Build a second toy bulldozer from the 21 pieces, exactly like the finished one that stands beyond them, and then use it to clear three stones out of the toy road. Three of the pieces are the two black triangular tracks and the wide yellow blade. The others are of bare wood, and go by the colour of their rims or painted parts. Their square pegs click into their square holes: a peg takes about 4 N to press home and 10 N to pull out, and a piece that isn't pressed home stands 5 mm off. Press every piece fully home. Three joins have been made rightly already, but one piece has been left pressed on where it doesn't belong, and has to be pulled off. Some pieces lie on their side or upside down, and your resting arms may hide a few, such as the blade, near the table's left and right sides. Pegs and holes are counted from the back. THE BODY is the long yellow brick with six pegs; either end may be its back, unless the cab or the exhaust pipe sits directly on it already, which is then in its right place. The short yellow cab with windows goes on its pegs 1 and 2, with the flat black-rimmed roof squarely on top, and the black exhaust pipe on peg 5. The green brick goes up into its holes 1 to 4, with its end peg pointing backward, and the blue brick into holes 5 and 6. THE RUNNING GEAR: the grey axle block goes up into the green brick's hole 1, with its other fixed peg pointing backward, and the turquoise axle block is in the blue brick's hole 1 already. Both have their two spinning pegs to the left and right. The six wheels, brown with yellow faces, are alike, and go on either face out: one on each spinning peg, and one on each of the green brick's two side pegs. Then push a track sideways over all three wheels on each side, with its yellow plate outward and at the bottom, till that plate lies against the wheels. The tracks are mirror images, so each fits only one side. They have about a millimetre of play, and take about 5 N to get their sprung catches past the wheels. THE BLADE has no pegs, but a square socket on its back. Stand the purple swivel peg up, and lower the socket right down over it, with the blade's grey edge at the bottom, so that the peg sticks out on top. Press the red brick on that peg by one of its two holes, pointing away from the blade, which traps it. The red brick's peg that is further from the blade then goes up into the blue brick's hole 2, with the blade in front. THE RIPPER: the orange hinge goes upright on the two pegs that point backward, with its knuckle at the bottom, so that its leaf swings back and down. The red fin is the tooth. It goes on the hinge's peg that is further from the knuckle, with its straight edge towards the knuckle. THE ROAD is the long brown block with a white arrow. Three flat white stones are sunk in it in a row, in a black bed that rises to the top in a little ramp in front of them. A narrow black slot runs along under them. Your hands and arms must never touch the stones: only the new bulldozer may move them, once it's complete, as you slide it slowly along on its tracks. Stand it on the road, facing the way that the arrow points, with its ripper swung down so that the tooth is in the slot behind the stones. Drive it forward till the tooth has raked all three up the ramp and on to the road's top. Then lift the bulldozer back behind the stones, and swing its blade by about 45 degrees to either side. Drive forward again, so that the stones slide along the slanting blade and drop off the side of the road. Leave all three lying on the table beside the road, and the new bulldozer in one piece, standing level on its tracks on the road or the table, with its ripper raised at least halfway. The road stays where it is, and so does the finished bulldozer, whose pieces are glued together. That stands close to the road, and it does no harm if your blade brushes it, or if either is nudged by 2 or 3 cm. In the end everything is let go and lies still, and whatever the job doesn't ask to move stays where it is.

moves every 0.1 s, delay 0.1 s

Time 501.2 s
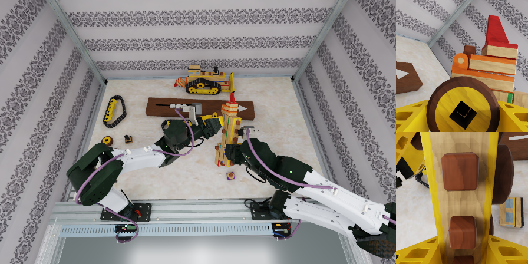C560 R530661329460560569591534524031 L518651356581499558542430441051

hold
hold
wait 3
R491493498501495503490 L507508498499502502490
R482487495503491506490 L513515496497503504490
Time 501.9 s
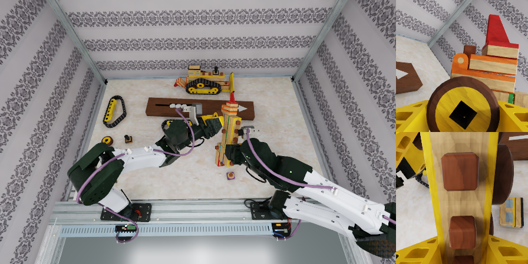C560 R530661329460560569591534524031 L519652356581499559542430442051

R476482493504487508490 L514520494496504505490
R470477491504484510490 L512523492495505506490
R466473490505482512490 L510525490494506507490
R467473490505483512490 L509524489494506507490
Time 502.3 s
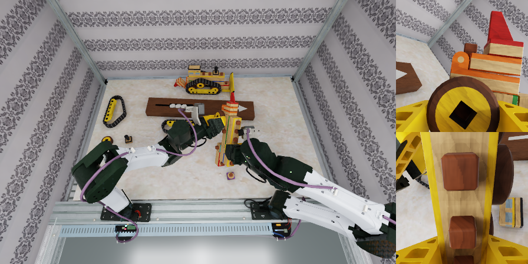C560 R530661329460560569591534523031 L520652356581499559542430442051

R464470489506481512490 L510527488494507508490
R461468487506479513490 L511529487493507508490
R459466487507478514490 L511530487493508509490
R457464486507477515490 L512532486492508509490
R455462485508476516490 L512534485492508510490
R453460484508475516490 L513535484492509510490
R452459483508474517490 L513536483491509510490
R452458483508474517490 L513536484491509510490
R452459483508474517490 L513536484492509510490
R452459483508474517490 L513536484492509511490
R452459483508474517490 L513536484492509511490
R452459483508474517490 L513536484492509511490
R452458483508474517490 L513536484492509511490
R452458483508474517490 L513536484492509511490
R452458483508474517490 L513536484492509511490
R452459483508474517490 L513536484492509511490
R452459483508474517490 L513536484492509511490
R452458483508474517490 L513536483492509511490
R452459483508474517490 L513536484492509511490
R459465486507478514490 L511527490494507507490
R467472489506482512490 L510517495496506504490
R473478492505486509490 L507510498498504502490
R478483494503488507490 L504505500499503501490
R479485494503489507490 L502504500499502501490
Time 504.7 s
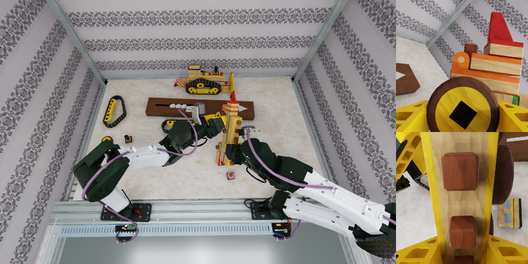C560 R531661329461560570592533523031 L521652357581498559541430441051

R483488495502491505490 L502505500
R486491496502493504490 L502505500
R488493497501494503490 L502505500
R490494497501495503490 L502505500
R492496497500496502490 L502505500
R494498498500497501490 L502505499
R496500498499498501490 L501505499
R496500499 L501504498
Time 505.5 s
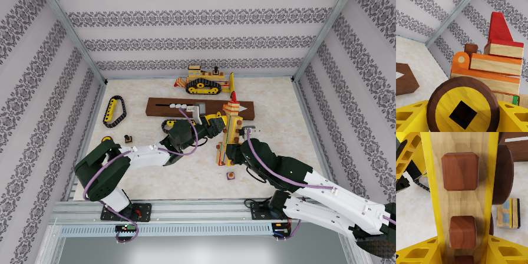C560 R531661329462560570592533522031 L522652357581498558540430441051

R496499499 L501503499
R496499499 L500503498
R495499498 L500503499
R495499498500497501490 L500503498
R495499498500497501490 L500503498
R495499498 L500503498
R495499499 L500502499
R495499499 L500502499
R495499499 L500502498
R495498499 L500502498
R495499499 L500502498
R495499499 L500502498
R495499499 L500502498
R495499499 L500502498
R495499499 L500502498
R495499499 L501502498
R496499499 L501502498
R496499499 L500502498
R496498499 L500502499
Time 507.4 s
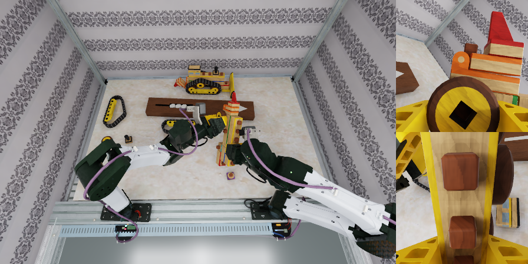C560 R531661329462560570592533522031 L522653357582498557540430441051

R496498499 L500502499
R496498499 L500502499
R496498499 L500502499
R496498499 L500502499
R496498499 L500502499
R496498499 L500502499
R497498500 L500502499
R497498500 L500502499
R497498500 L500502499500500501514
R497498500 L499502500500500501514
R497498500 L499502500500500501512
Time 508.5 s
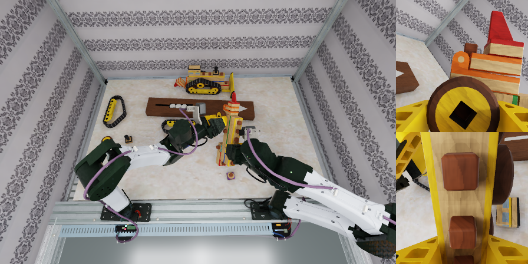C560 R531661329461560570592533522031 L522653357582499557540430441063

R497498500 L499500500
R498498500
R498498501
R498498501
R498498500
R498498500 L493500496
R498498501 L487500491
R498498501 L473500486500498501500
R499498501 L462498483500497502500
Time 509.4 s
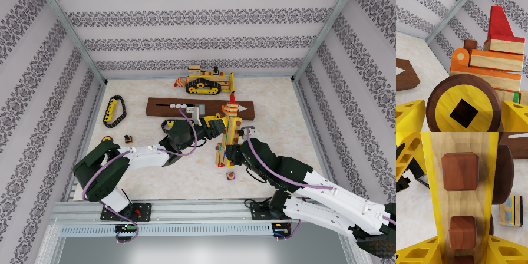C560 R530661328459560568591534525031 L520655354583501556541430441064

R502498502 L469493489500497500500
R504500502501503499490 L465490497500494502500
R504500503501503499490 L459495503499491505500
R504500503501503499490 L452502503497489509500
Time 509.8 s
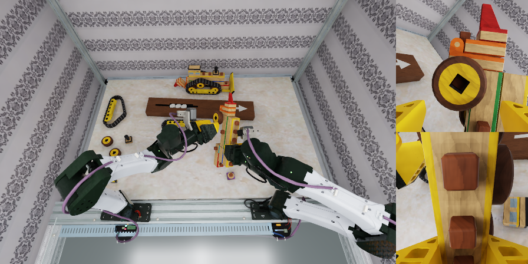C560 R529661328457560568590535526031 L512652350582503557542431442064

R504500503501503499490 L450505500497489510500
R505500503500504499490 L450510498496489511500
R505501503500504498490 L451517497494489512500
R505501503500504498490 L452521495493489513500
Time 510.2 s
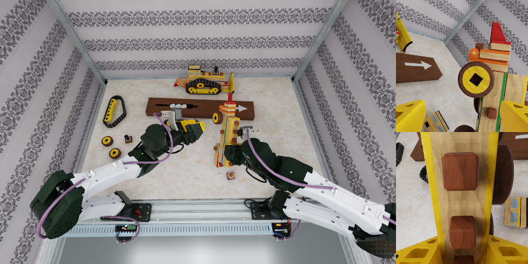C560 R529661328457560568590535527031 L495651348576511564554434447064

R505501503500504498490 L452523493493489513500
R505501503500504498490 L453525492493489513500
R505501503500504499490 L452530494492488514500
R505500503500504499490 L452533497491487515500
